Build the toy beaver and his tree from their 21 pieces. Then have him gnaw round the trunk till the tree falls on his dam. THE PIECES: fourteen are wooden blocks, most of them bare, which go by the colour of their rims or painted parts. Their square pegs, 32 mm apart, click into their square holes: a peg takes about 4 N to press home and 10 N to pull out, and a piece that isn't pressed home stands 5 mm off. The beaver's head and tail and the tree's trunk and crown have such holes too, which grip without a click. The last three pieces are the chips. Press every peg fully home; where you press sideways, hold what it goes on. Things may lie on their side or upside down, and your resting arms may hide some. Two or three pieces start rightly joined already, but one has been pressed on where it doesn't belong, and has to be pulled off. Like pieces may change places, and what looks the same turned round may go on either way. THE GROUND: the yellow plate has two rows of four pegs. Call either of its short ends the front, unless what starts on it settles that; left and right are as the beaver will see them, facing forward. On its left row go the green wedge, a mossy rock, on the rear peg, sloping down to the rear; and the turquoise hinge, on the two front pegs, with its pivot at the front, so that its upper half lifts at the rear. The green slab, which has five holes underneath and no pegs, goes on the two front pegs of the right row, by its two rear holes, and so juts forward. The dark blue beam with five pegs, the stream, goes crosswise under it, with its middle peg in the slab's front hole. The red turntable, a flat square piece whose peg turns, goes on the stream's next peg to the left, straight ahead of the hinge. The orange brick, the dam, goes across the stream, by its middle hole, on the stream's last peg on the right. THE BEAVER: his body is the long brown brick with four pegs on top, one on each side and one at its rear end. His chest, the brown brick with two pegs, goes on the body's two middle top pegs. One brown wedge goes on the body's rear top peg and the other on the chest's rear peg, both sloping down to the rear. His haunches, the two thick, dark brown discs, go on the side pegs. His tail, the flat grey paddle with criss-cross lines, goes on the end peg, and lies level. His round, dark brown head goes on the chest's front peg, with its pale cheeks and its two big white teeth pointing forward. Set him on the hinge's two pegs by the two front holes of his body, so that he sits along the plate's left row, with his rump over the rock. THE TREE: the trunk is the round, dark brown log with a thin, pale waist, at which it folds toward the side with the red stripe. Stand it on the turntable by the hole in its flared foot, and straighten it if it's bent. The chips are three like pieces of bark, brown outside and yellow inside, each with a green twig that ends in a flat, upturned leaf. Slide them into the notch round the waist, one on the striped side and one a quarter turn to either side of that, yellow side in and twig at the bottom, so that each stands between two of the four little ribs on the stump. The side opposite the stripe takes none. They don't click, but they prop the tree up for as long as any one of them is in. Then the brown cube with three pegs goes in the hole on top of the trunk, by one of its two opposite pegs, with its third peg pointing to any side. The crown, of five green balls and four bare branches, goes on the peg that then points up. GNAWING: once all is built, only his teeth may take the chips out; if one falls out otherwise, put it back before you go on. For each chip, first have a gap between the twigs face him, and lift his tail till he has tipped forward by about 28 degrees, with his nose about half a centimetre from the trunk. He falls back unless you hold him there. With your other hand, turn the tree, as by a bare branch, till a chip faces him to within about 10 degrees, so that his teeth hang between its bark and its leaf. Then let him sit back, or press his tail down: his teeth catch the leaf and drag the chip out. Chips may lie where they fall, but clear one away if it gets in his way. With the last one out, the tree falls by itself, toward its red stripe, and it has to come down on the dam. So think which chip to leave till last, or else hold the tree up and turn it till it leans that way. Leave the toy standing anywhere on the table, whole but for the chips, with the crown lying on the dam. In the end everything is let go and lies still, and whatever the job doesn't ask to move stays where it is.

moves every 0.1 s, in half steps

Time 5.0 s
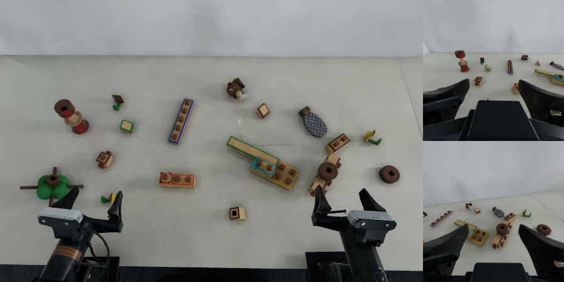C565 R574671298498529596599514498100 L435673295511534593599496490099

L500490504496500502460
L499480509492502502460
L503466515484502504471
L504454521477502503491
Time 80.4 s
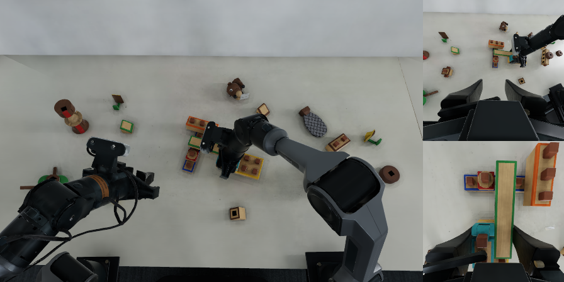C565 R509707330477597506529501596063 L462659301532582548594481471044

R510512499
R510514499
R509512501
R508512502
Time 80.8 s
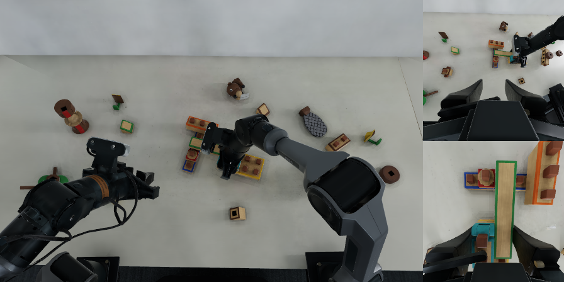C565 R509707330477597506528501596063 L462659301532582548594481471044

R506510501
R506510501
R506510501
R505510503
R503508502
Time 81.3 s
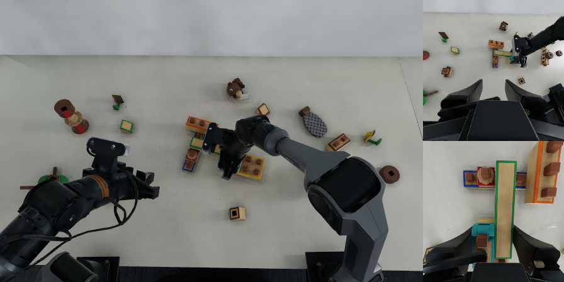C565 R510707330477597506528501596063 L462659301532582548594481471044

R502506501
R502506501
R500504500
R500504500
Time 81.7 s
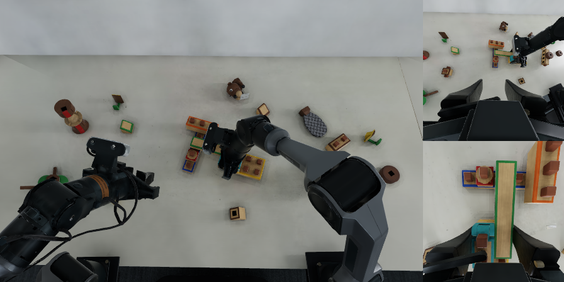C565 R510708330477597506529501596063 L462659301532582548594481471044

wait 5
R497500498
R492500493
R492500493
R494500494
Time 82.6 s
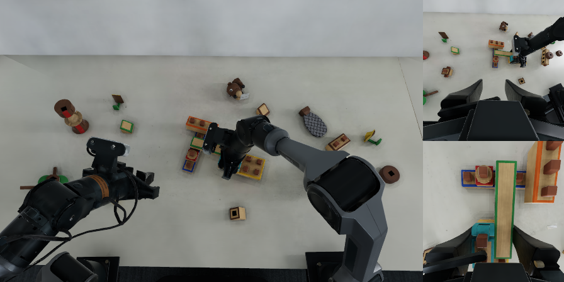C565 R510708330477597506529501596063 L462659301532582548594481471044

R496500495
R496500495
R498500496
hold
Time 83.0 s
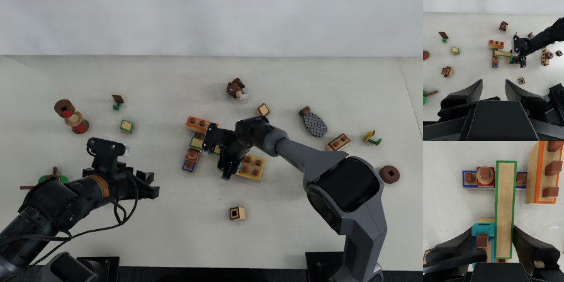C565 R510708330477597506529501596063 L462659301532582548594481471044

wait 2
R500502500
hold
R500504500
R500506500
R500506500
R500508500
R500508500
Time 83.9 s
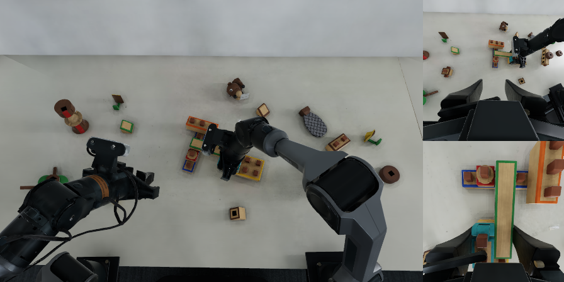C565 R510709330477597506529501596063 L462659301532582548594481471044

R500510500
R500512500
R499512497
R500512496
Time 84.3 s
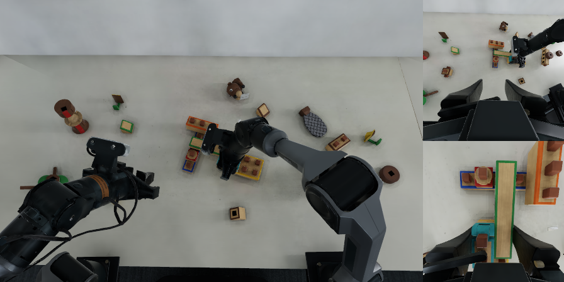C565 R509709330476597508530500596063 L462659301532582548594481471044

R501512494
R501510494
R502510492
R502510492
R503510495
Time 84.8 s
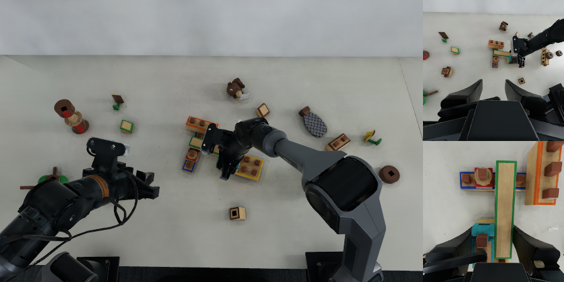C565 R509709330476597508530500595063 L462659301532582548594481471044

R503510495
R503508495
R504508493
R504508493
R503508495
R503506495
R503506495
R502506497
R502504497
R502504497
R502504497
R502502497
R502502497
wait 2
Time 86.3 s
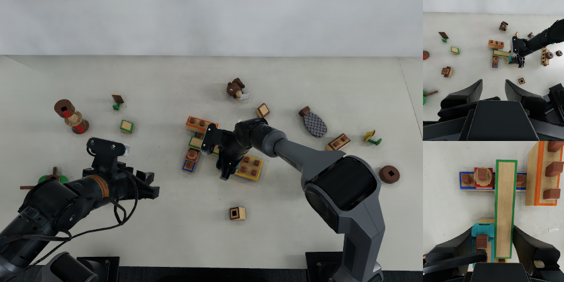C565 R509710330476597508530500595063 L462659301532582548594481471044

hold
R501496498
R501492498
R501486498
R502478497
R508474502
R516470509
R513470510
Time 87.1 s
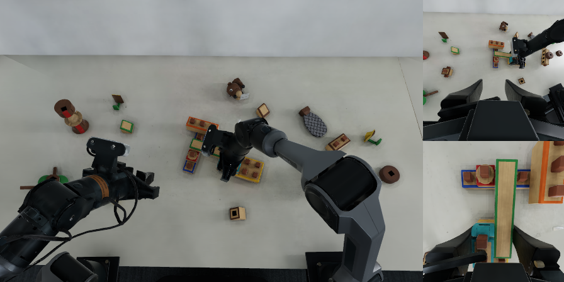C565 R510710328478597504529503596063 L462659301532582548594481471044

R508470514
R495470520510500503490
R489474519511500504490
R489474519510500503490
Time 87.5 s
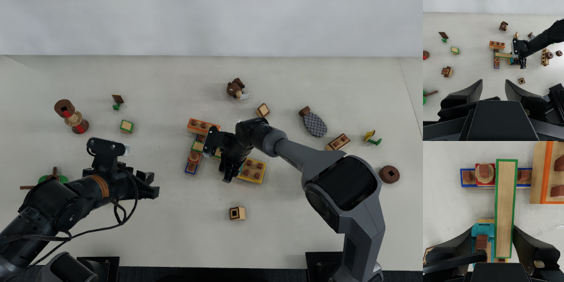C565 R511710328479598503528503596063 L462659301532582548594481471044

R491472520510502506490
R491472520510502506490
R490472522510502506490
R491472520509502505490
R491472520509502505490
R492474518509502505490
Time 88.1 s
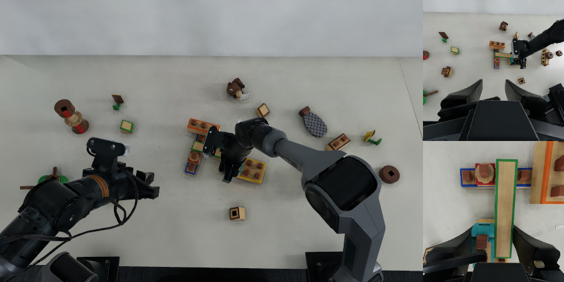C565 R511710328479598503528503596063 L462659301532582548594481471044

R492474518509502505490
R493476517507500504490
R492482514506500506490
R492488509
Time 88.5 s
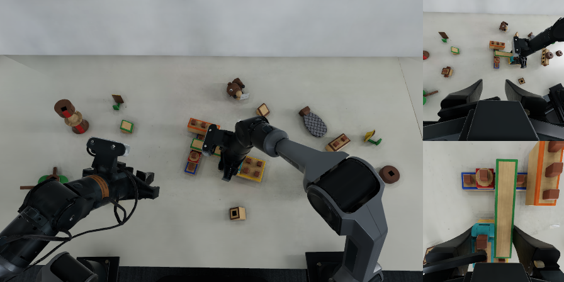C565 R510708329478597505528501596063 L462659301532582548594481471044

R496492507
R497496505
R497498505
R498498503
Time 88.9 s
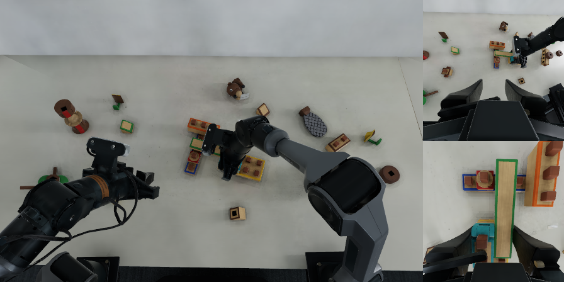C565 R510708329477597506528501596063 L462659301532582548594481471044

R500498504
hold
hold
hold
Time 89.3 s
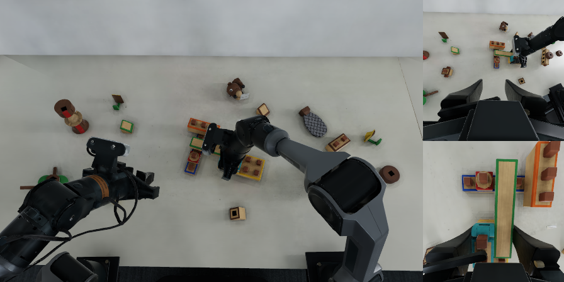C565 R510707329477597506528501596063 L462659301532582548594481471044

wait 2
R503500499500498496490
R505500499500498493490
R507502495498498492490
R509508489497498494490
R506510485496498495490
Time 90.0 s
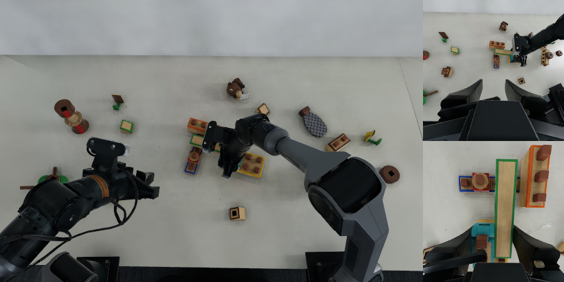C565 R510707331478597508528498596063 L462659301532582548594481471044

R505512484496498495490
R506514482494498494490
R506512482493498496490
R507512483493498496490
R507512483494498494490
R508514482494498494490
R506512485496498495490
R505510487
R502508492
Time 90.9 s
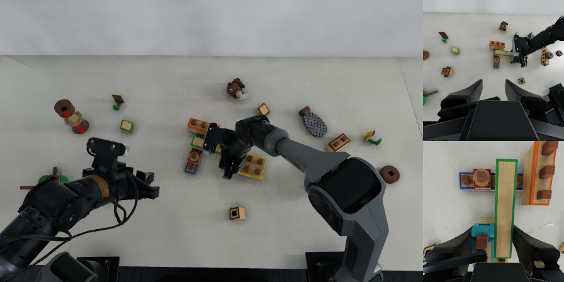C565 R511707330479597507528499596063 L462659301532582548594481471044

R500504496
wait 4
R503500499
R504498500497500498490
R502500497
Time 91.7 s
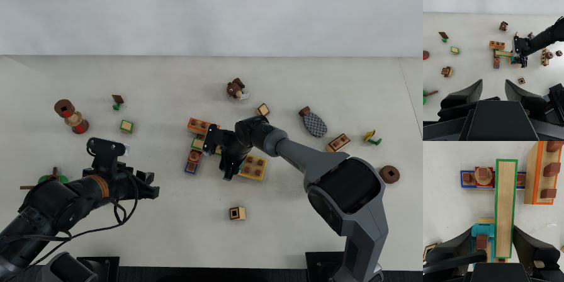C565 R511708329480598505527500596063 L462659301532582548594481471044

R500500496
R496500500
R496500502
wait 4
R498500503
R496500502503500502490
R496500502
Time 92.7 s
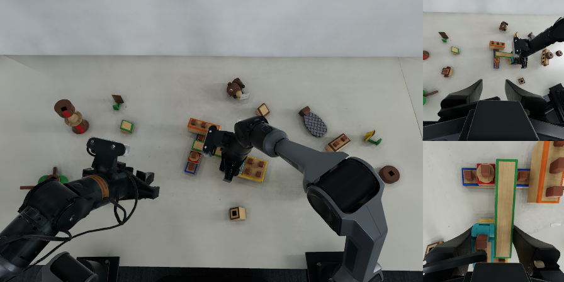C565 R511708328481598504527501596063 L462659301532582548594481471044

R496500502
R496498502
hold
hold
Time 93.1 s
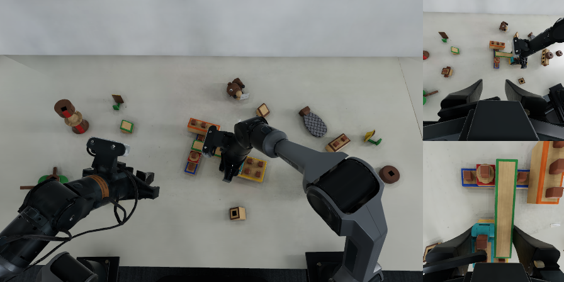C565 R511709328481598505527500596063 L462659301532582548594481471044

hold
R499496502
R501494503
R501496503
R501496503
R499498502
R499500502
R501502503
R501504503
R501508503
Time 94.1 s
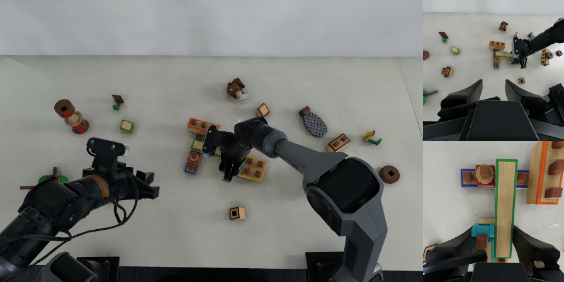C565 R511709328480598506528500596063 L462659301532582548594481471044

R500510500
R501512498
R503514499
R503512499
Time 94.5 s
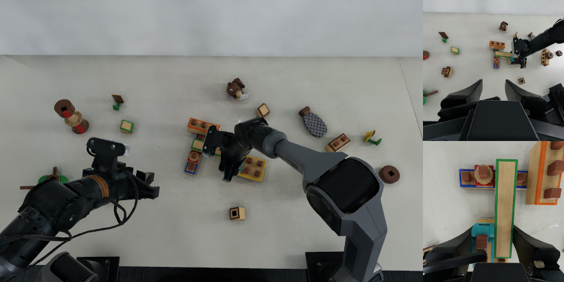C565 R511709329480598507528499596063 L462659301532582548594481471044

R502512497
R503512495
R503512495
R503512495
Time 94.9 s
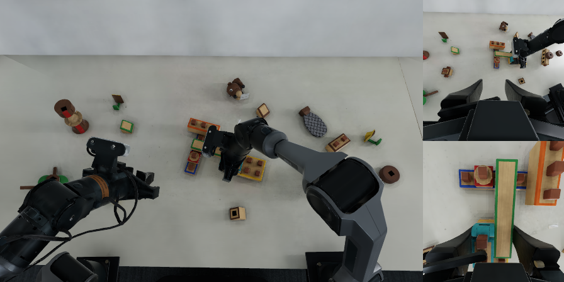C565 R511709329480598507528499596063 L462659301532582548594481471044

R503512495
R503510495
R505510496
R505508496
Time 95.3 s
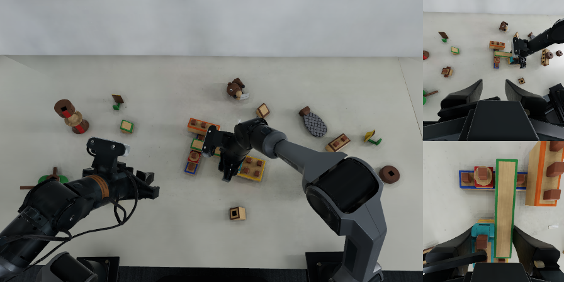C565 R510709329479598507528499596063 L462659301532582548594481471044

R503508495
R503508495
R503506495
R505506496
R504506498
R502506497
R502504497
R502504497
R502502497
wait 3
R503496499
R503492499
R503484499
R503476499
R508472502
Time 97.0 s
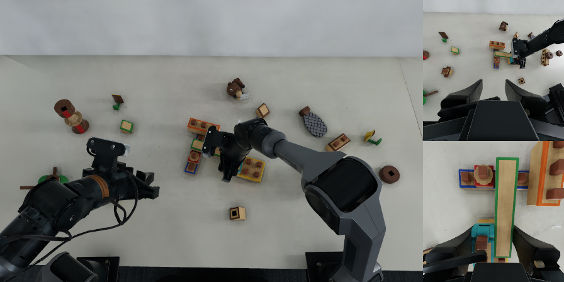C565 R511710329480598506528500596063 L462659301532582548594481471044

R512468507
R510470510
R502468517505500503490
R493472517509500505490
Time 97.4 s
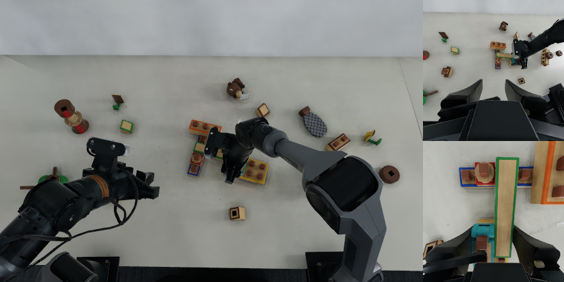C565 R513710327482598502527503596063 L462659301532582548594481471044

R487474515508500507490
R487474515508500507490
R487474515508500507490
R488474516509500505490
R488474516509500505490
R488474516509500505490
R488474516508500507490
R488474516508500507490
R488476516509500505490
R489478515509500505490
R491482511507502504490
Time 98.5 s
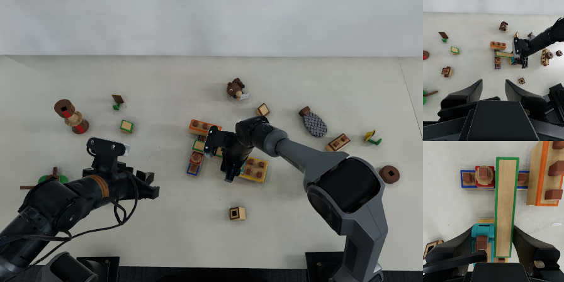C565 R512708328481598504527501596063 L462659301532582548594481471044

R496490507
R498496503
hold
hold
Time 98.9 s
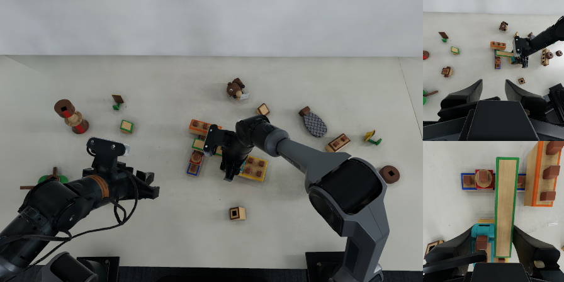C565 R512707328480598505527501596063 L462659301532582548594481471044

hold
hold
R504500500499498497490
R507500500498496492490
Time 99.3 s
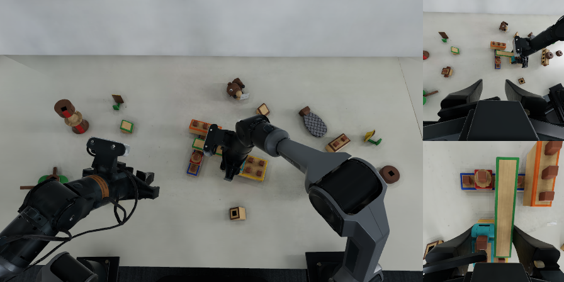C565 R512707329481598506527500596063 L462659301532582548594481471044

R509502496498498492490
R512508491497500494490
R511514485496500495490
R511514485495498497490
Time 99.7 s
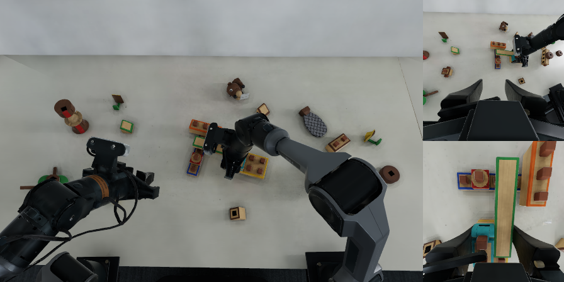C565 R512707330482598507527498596063 L462659301532582548594481471044

R509514484495498497490
R508512486
R507510488
R506508490
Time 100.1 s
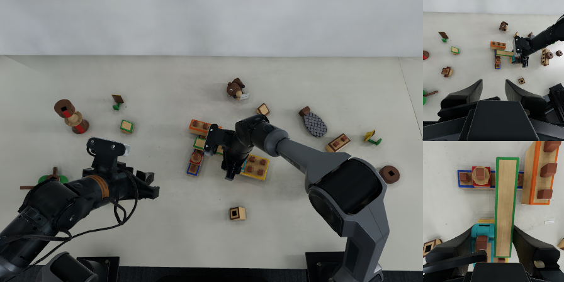C565 R513707329483598506527499596063 L462659301532582548594481471044

R505508491
R505506491
R504506493
R502504497
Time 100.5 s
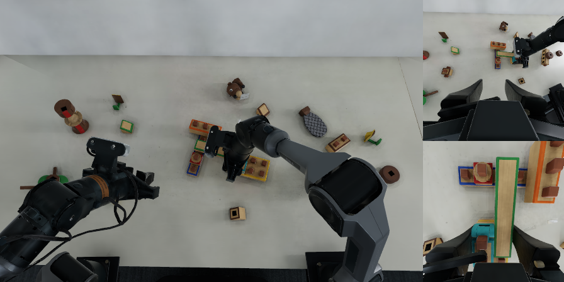C565 R514708328483598505526499597063 L462659301532582548594481471044

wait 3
R498502496
R495502493
R497502494
R498502496
hold
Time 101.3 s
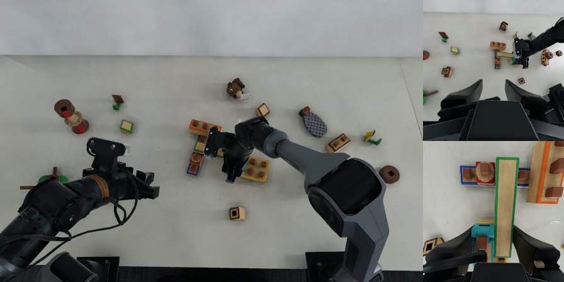C565 R513708328484599505525500597063 L462659301532582548594481471044

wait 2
R498502499498502499490
hold
R500504500
R500504500
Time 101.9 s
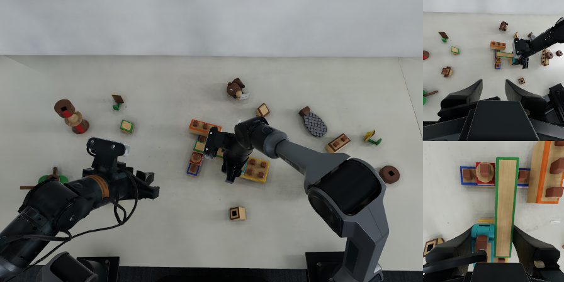C565 R513708327484599505526500597063 L462659301532582548594481471044

R500506500
R500508500
R502510501
R500512500
R497514501
R496514502
R497512501
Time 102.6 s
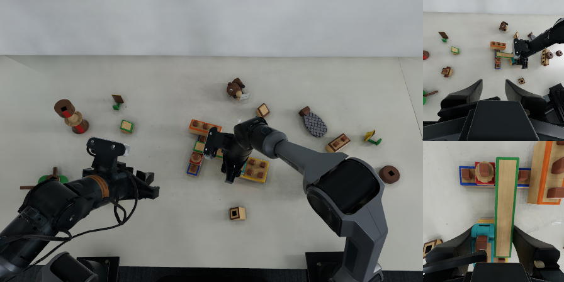C565 R513709327484599505526500597063 L462659301532582548594481471044

R498512499
R500510500
R499508502
R500506500
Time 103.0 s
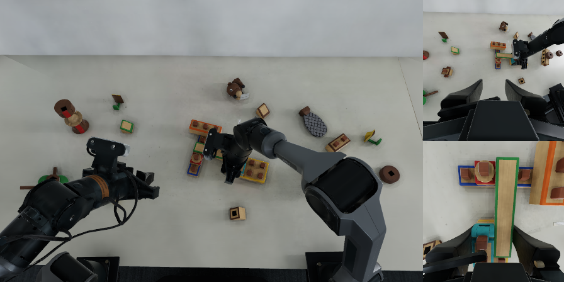C565 R513710327484599504526500597063 L462659301532582548594481471044

R499504502
hold
hold
R499502502499500502515 L500500500501500498460
R501502503500500500515 L500500500500500500460
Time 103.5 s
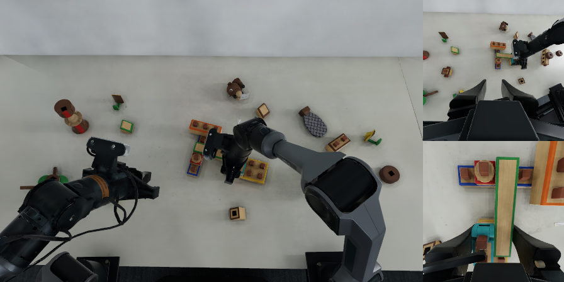C565 R513710327484599504526500596070 L462659301532582548594480471019

R503484502500500500513 L501500498500500500471
R508464502 L501500498500500500491
R519430499503504502500 L507500508499502502500
R529400498507508504500 L515498518497504505500
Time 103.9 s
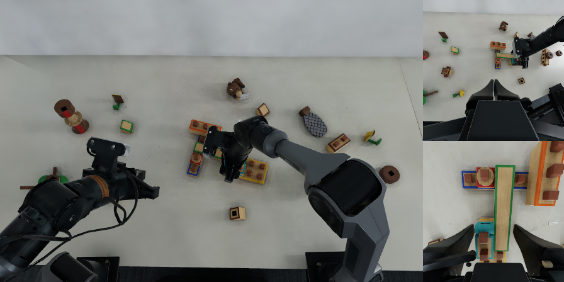C565 R512705328482598506527499596077 L462659301532582548594480471000

R555380504524526514500 L530500540491508511500
R581374507539544520500 L545500558489512515500
R593390503546552529500 L560516576484516521500
R590404504550554533500 L569532588482518524500
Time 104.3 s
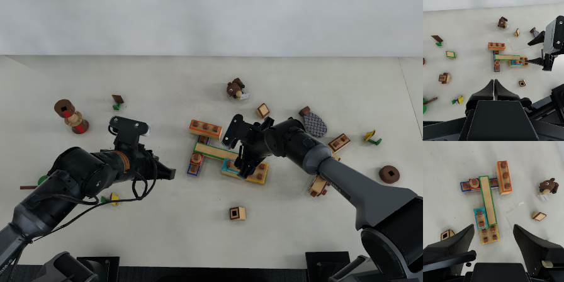C565 R523686328474592529548486586077 L470661312527588540594485468000

R576426500546546533500 L576554597481520526500
R563440495540538530500 L578572598481520526500
R545458494528526523500 L574594591481520526500
R535470495522518517500 L573610586481520526500
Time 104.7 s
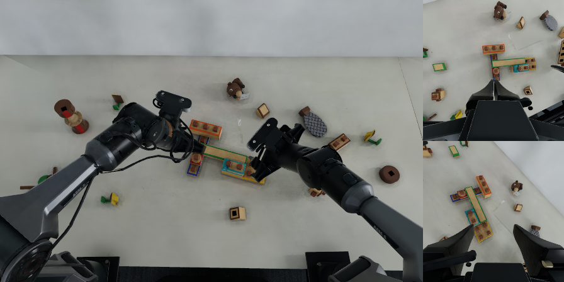C565 R532677327469579552567479571077 L483674328519595526592493460000

R522482499513510510500 L561618570483518522500
R514490499507506504500 L552620558484518521500
R509494501 L536608537487514515500
R509496501 L527594525492510509500
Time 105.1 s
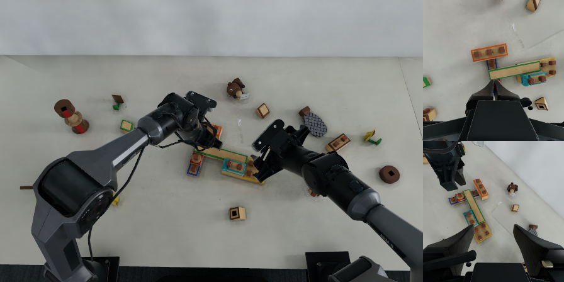C565 R533675327468577556570479569077 L490694337510598515589498454000

R508496498 L515568513497508505500
R508496498 L514548512
R507498500 L511524509
R504500500 L507512504
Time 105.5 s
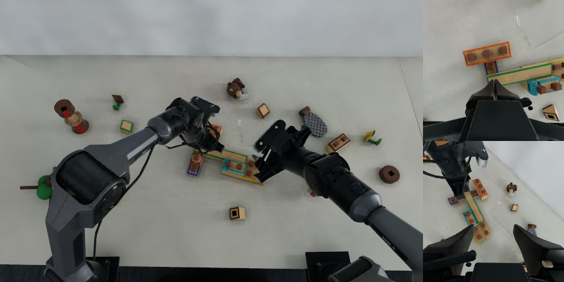C565 R534675326469576557570478568077 L491701338509599514588498452000

L504506500
L504506498
L504506498
L504506498
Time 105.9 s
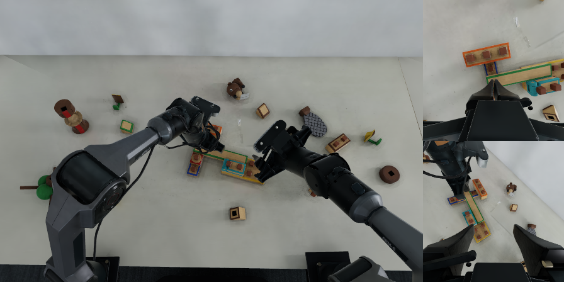C565 R534675326469576557570478568077 L492701338510598515588498452000

L501506498
L500504500
hold
hold
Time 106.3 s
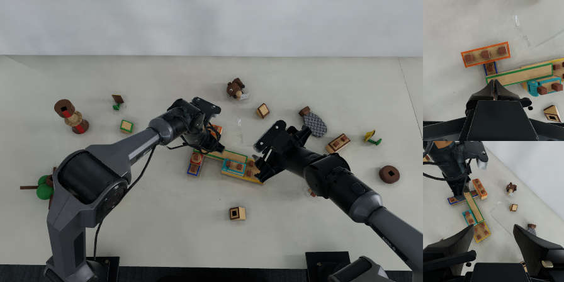C565 R534675326469576557570478568077 L492702338509599514587499451000

hold
L500508500
L498514499
L498516499
L498516499
L498516496499498502500
